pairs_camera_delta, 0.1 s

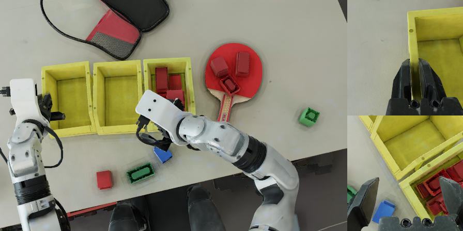R -50 9 747, -62 -15 77, 47 -86 21, 77. L -314 -47 807, -8 -61 79, 100 -10 2, 11. Camera 838, 0 -26 -96

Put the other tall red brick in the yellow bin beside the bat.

R: position x=-18 y=+25 z=-1 rotation rx=-1.2 ry=+0.9 rz=-0.3 | L: position x=+0 y=+0 z=+0 rotation rx=+0.1 ry=+0.1 rz=+0.1 grip=-11
